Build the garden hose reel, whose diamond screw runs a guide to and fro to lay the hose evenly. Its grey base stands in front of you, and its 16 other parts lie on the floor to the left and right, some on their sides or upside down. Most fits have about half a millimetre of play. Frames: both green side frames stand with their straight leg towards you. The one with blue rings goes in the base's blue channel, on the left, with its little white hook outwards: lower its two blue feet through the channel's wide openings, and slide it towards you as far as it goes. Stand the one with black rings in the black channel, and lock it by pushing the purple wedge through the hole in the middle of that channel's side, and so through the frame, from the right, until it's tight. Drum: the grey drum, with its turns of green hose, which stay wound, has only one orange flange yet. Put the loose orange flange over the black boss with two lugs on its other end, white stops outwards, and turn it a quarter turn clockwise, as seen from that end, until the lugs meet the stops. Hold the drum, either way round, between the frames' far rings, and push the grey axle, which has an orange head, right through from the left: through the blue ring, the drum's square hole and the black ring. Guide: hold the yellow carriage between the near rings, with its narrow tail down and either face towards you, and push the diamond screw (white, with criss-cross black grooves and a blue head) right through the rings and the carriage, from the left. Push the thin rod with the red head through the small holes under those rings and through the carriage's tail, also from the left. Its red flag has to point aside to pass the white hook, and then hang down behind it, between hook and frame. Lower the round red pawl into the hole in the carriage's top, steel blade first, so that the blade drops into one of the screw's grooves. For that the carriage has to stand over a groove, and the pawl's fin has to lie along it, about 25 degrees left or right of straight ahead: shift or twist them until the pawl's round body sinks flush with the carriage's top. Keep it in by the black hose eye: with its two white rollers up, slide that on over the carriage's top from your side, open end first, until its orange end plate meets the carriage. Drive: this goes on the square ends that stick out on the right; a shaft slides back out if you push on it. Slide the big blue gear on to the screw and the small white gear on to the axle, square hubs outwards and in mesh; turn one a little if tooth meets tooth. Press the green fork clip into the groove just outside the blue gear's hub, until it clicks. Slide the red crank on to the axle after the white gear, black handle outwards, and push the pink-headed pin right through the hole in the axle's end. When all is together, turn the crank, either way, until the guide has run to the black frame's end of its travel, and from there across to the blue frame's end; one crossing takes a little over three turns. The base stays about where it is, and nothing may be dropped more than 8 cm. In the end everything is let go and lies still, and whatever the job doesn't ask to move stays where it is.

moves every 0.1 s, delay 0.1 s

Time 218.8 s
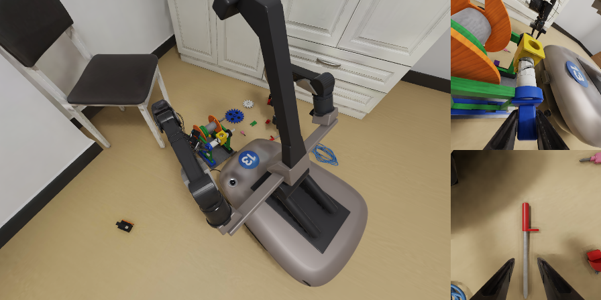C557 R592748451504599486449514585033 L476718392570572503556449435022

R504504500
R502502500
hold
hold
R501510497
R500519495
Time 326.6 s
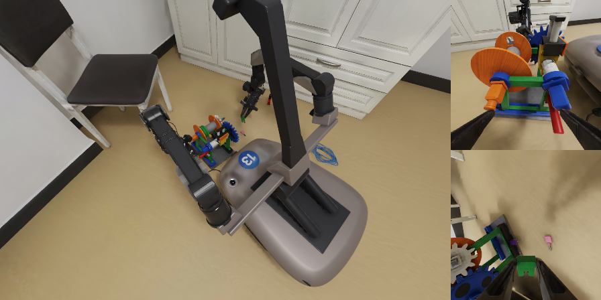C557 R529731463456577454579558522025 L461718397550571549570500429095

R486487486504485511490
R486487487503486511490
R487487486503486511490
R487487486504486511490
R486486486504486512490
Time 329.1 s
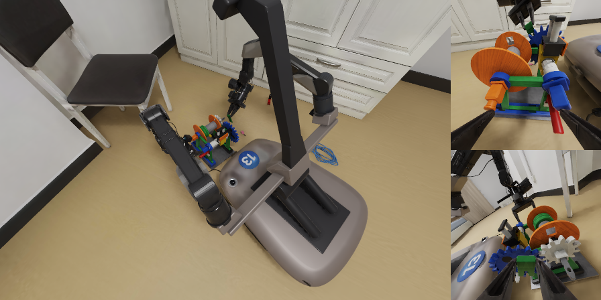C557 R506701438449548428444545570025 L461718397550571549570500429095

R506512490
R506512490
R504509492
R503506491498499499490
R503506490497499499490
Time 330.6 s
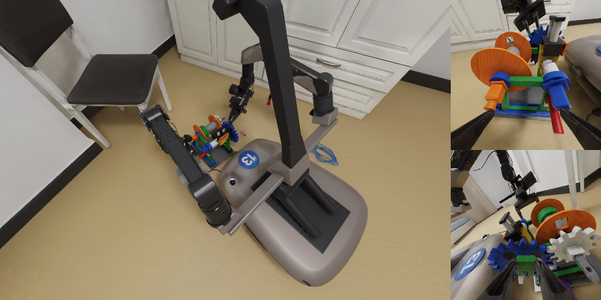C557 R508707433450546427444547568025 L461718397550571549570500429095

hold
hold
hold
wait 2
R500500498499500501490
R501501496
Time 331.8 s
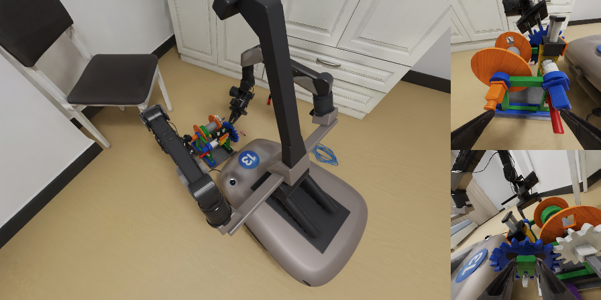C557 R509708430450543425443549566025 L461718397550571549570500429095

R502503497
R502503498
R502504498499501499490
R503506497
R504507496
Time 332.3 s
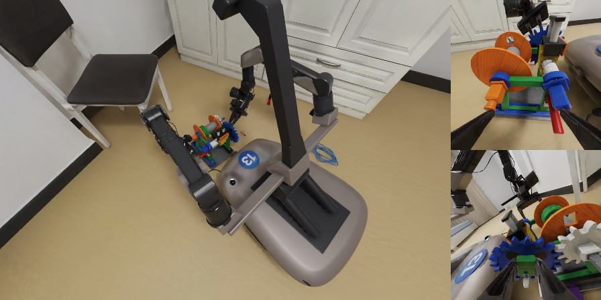C557 R509708430449542425444550566025 L461718397550571549570500429095

R504508495
R500500500500500500490
hold
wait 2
R500501503
R501501506502500500490
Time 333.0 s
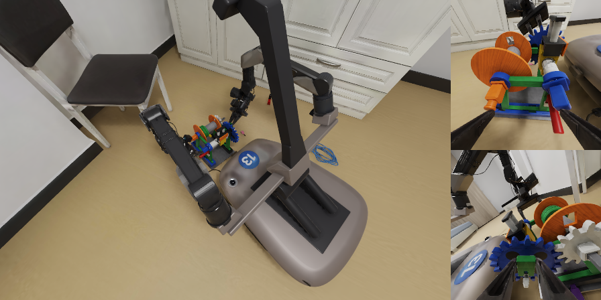C557 R509708430448541425444550566025 L461718397550571549570500429095

R502501506
R502501505
R502501504
R501501501
R500501498
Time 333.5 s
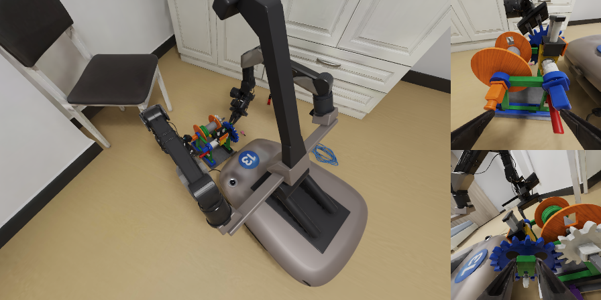C557 R509708430449541425443549566025 L461718397550571549570500429095

R499501498
R499501499
R499502499
R500502498501500499490
R501503500
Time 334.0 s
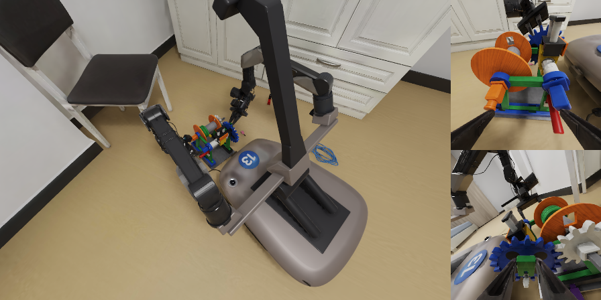C557 R509708430448542425444550566025 L461718397550571549570500429095

R502504502
R502504502
R503505501
R503507500
R504509499
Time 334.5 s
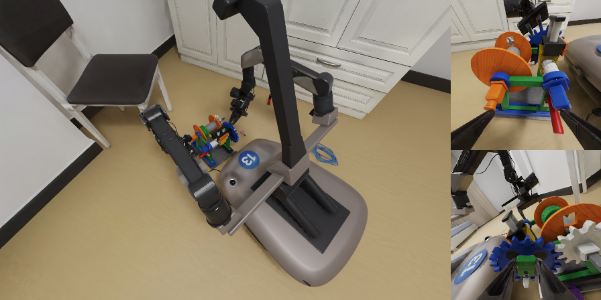C557 R509708430448541425444550566025 L461718397550571549570500429095

R505510496
R505511494
R504511494
R505512494
R505513494
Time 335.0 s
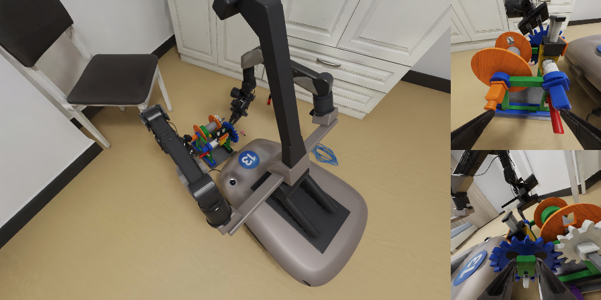C557 R509708430447540425444550566025 L461718397550571549570500429095

R506514494
R500500500500500500490
hold
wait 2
R501501502
R501500505501501500490
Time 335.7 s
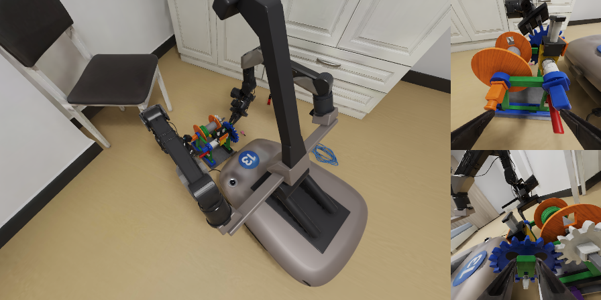C557 R509708429447540425443549566025 L461718397550571549570500429095

R501500505
R501500505
R501499505
R501499504
R500499503
R500500503
R500500503
R501500502
R501500502
R500500502
R500500502
hold
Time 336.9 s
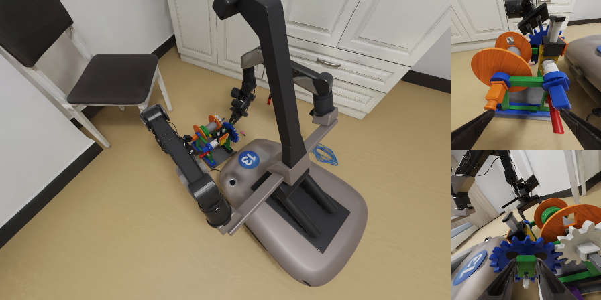C557 R509708430447540425443549566025 L461718397550571549570500429095

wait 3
R500500499
R502502498
R502502495
R501502493499499500490
R501503493
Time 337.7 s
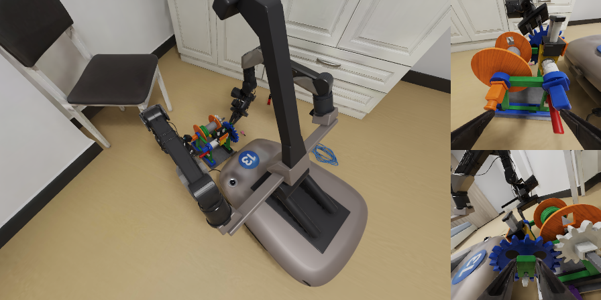C557 R509708430446540426443548567025 L461718397550571549570500429095

R501504495
R503506495
R504507495
R504507495
R504507495
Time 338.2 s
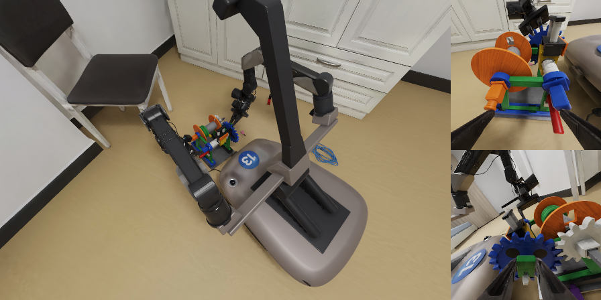C557 R510710429446540426443549567025 L461718397550571549570500429095

R504506496
R503506496
R503507496
R504508495
R504507495
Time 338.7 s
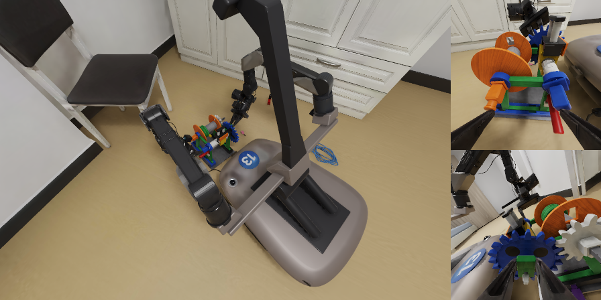C557 R510711429446539425443548567025 L461718397550571549570500429095

R503506496
R502503497
R501502498
R501502498
R501502498
R502502498
R502502497
R501502498
R501502498
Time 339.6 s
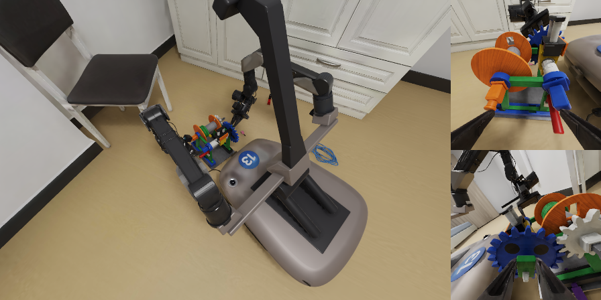C557 R511712428446539425443548567025 L461718397550571549570500429095

R501502498
R501502499
R501502499500500499518
R501502499500500499518
R501501499500500499515
R498497500
R498496501
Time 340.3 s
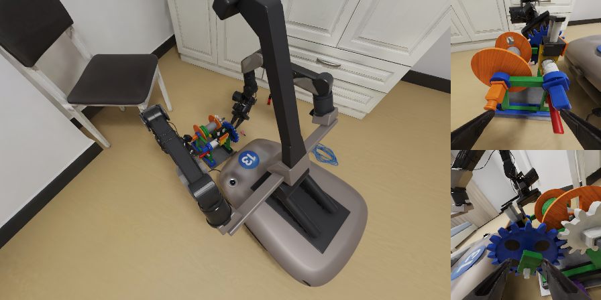C557 R512713428447540425444550566041 L461718397550571549570500429095

R498497501
R498498502
R498498502
R499499501
R504496510
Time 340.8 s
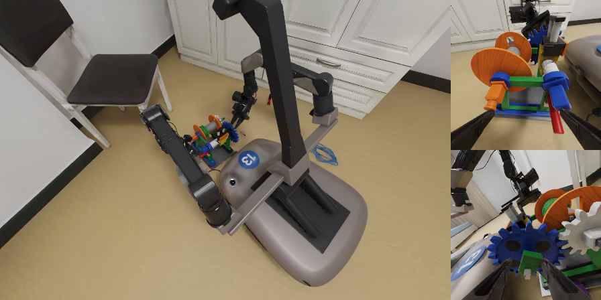C557 R511713428447540425444550566041 L461718397550571549570500429095

R510492519
R515490529502501500500
R518491538504502500500
R515493530503502500500
R512506528508501501500
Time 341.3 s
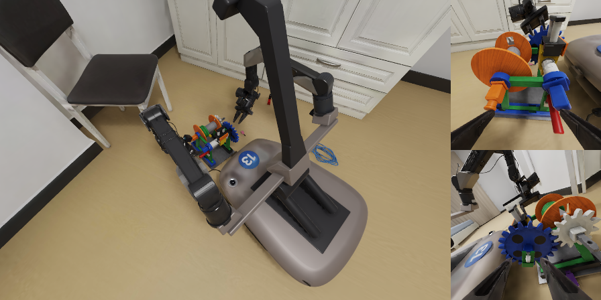C557 R518709437448542426443548567041 L461718397550571549570500429095

R512519528514499502500
R509517521510499500500
R511519522511499500500
R514523525515498501500
R511518518510499500500
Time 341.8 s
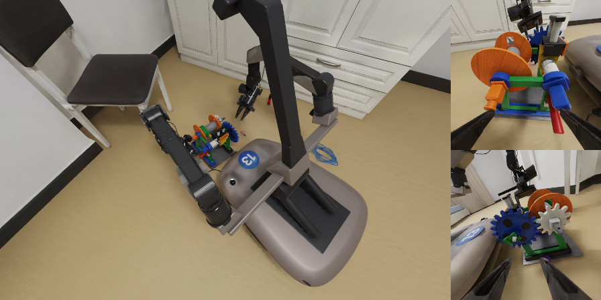C557 R522717448449556435438528573041 L461718397550571549570500429095

R512518520510499500500
R514523524514497500500
R512518519510499499500
R513518520510499499500
R515521525514496500500
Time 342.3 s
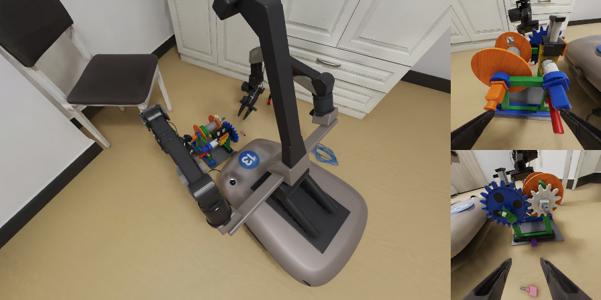C557 R526724456451566443435515574041 L461718397550571549570500429095

R513517520510498499500
R514517521510498498500
R517520525514496498500
R514516521510498499500
R516515522510498498500
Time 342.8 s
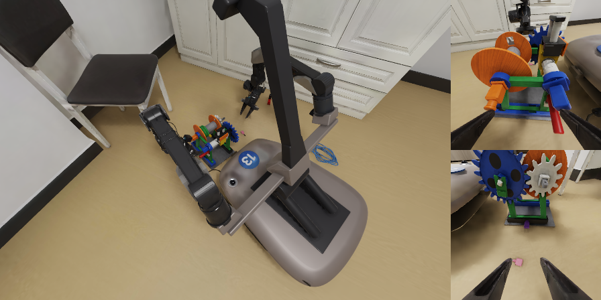C557 R531731467455577455430500571041 L461718397550571549570500429095

R519518526513496498500
R516514521510498498500
R518514522510498497500
R521516526513496496500
R518514522510497497500
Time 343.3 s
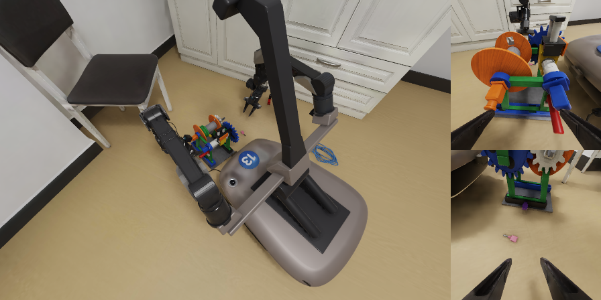C557 R539738479461587471424487564041 L461718397550571549570500429095

R520513522510497497500
R523515526512496496500
R520512522509497496500
R522512522509497495500
R524512526512496494500
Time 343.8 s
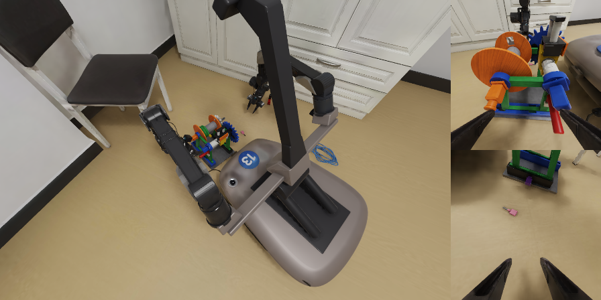C557 R546743491468594485418481554041 L461718397550571549570500429095

R522511522510497496500
R524510522509497495500
R527510525511496493500
R523508522509497495500
R525508522509497494500
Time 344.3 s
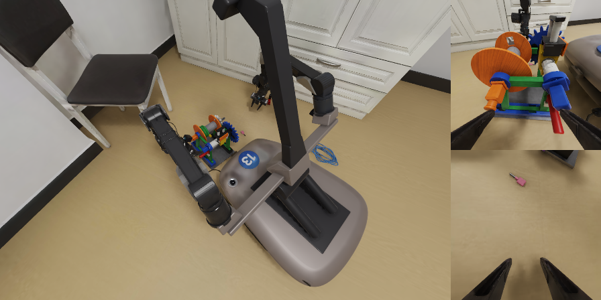C557 R556746502476597500413479544041 L461718397550571549570500429095

R529508524510496492500
R525507521508497494500
R527506521508497493500
R531506524510496491500
R527505520508497493500
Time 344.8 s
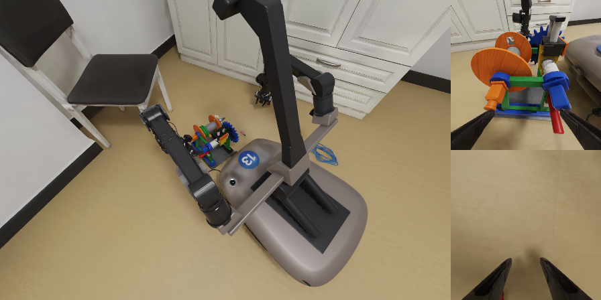C557 R565748512487598513408483534041 L461718397550571549570500429095

R529504519508498493500
R531503520509497491500
R529503518507498492500
R525502515505498493500
R522502513505498493500
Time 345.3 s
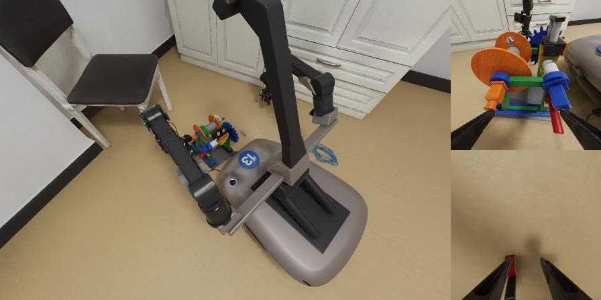C557 R576748521497597526404490527041 L461718397550571549570500429095

R519502511504499494500
R516502508503499496500
R515502506503500497500
R513502504502500497500
R511504502501500497500
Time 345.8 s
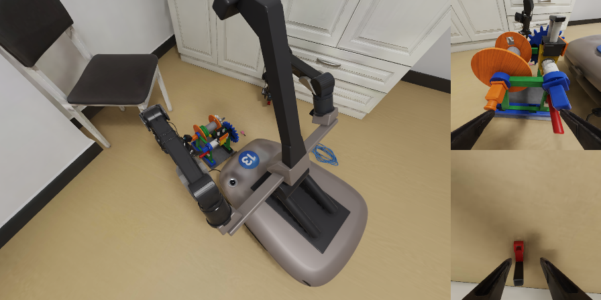C557 R581748526503595532403495524041 L461718397550571549570500429095

R510507501
R509508501501500498500
R510509501501500497500
R508507500
R506504499
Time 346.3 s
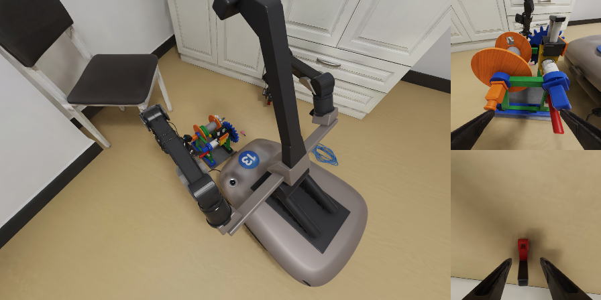C557 R583750527505594534403497523041 L461718397550571549570500429095

R505502499
R505502499
R505502499
R505502499
R504502499
R502501499
hold
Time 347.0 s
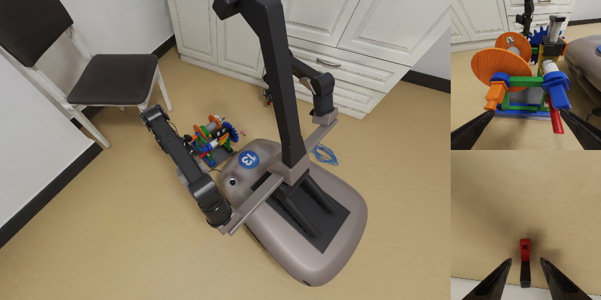C557 R584750527506594534403498524041 L461718397550571549570500429095

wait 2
R498509501499499501500
R496518501
R498524502500499501500
R500526500
R502522499
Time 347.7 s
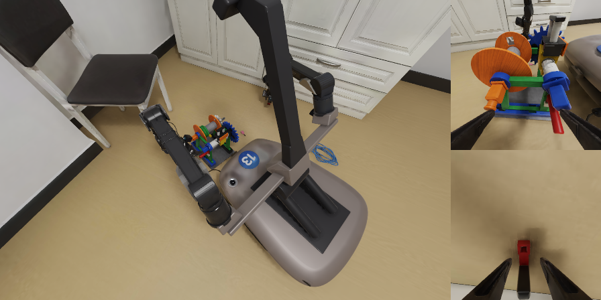C557 R585758529505594534403497523041 L461718397550571549570500429095

R501518499
R500512499
R499509499
R499506499
R498504499
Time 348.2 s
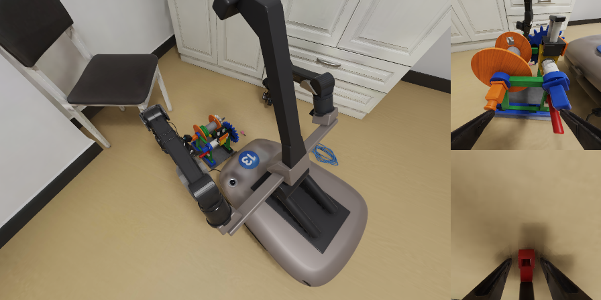C557 R586762530505594534403497523041 L461718397550571549570500429095

R498502499499499500460
R498501499500499500460
R498500499500500500472
R497500499500500500479
R498500500500500500480
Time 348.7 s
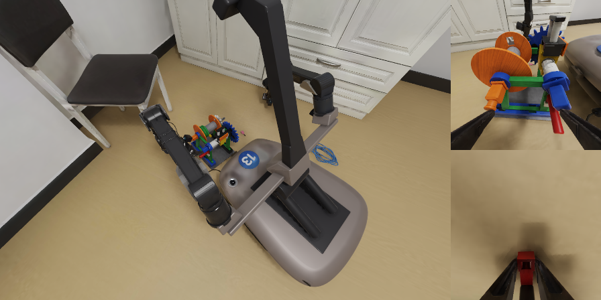C557 R586762530506594534403498523022 L461718397550571549570500429095

R498500501500500500480
hold
hold
hold
hold
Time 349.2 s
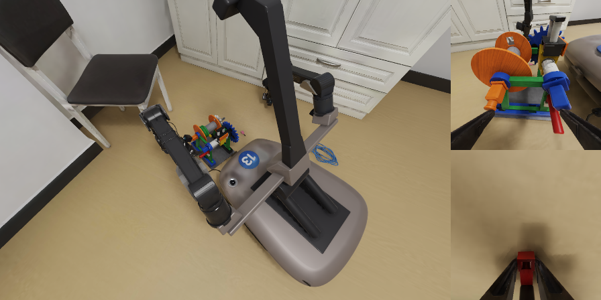C557 R585762530506594533403498523022 L461718397550571549570500429095

R502496501
R504493502
R504481502
R502470504
R498474508
R498483511503500501490
R500493507
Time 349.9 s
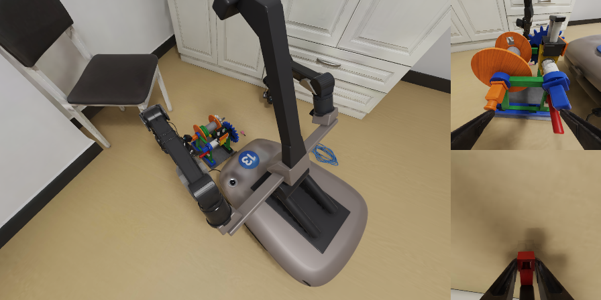C557 R585756529506594533403498522022 L461718397550571549570500429095

R501497503
R502498502
R502497503
R502498503
R501498502
hold
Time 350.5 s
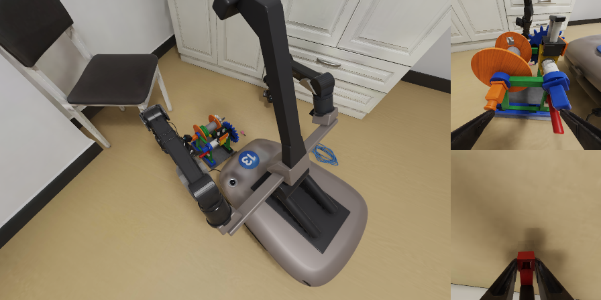C557 R586755529506594533403498523022 L461718397550571549570500429095

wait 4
R499491500
R498483499500501501490
R484486495497502506490
R470492491496502510490
R472498489496501508490
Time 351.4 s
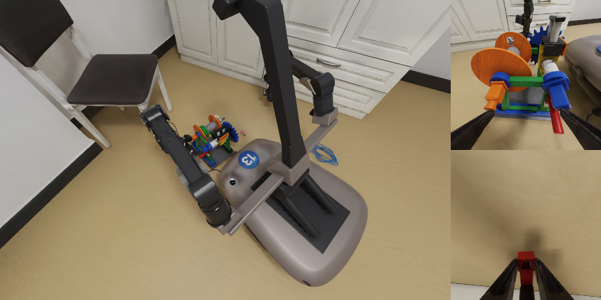C557 R582751528500595531404492526022 L461718397550571549570500429095

R470501484494501509490
R465502481492502512490
R472501484494502509490
R472500483493502509490
R468499480491502511490
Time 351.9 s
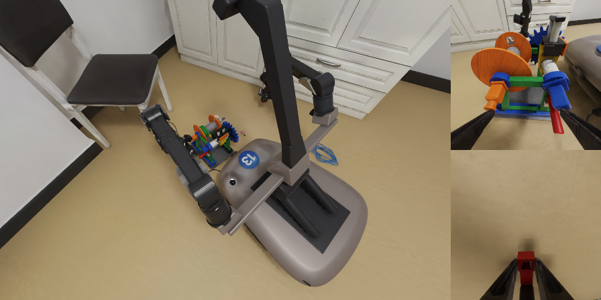C557 R568751520483597520408477532022 L461718397550571549570500429095

R473499484493502508490
R472498483493502508490
R469497478491503510490
R474497481492502508490
R473496480491501508490
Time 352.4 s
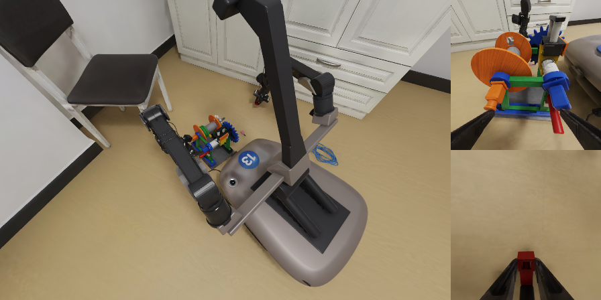C557 R556750513470595509413469539022 L461718397550571549570500429095

R470494478490502509490
R475495482492502507490
R474494480491502507490
R472493476489502509490
R477494480491501507490
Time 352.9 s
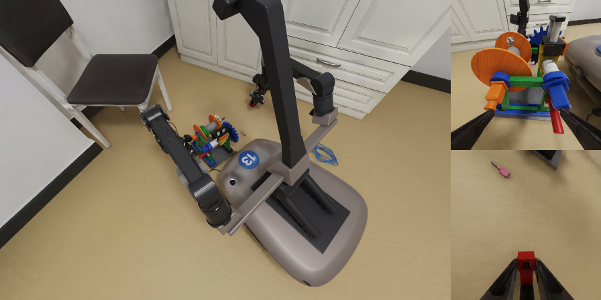C557 R544746503455589495421464549022 L461718397550571549570500429095

R477493479490501506490
R474491476488503507490
R478492481491502506490
R478491479490501506490
R476488475487502507490
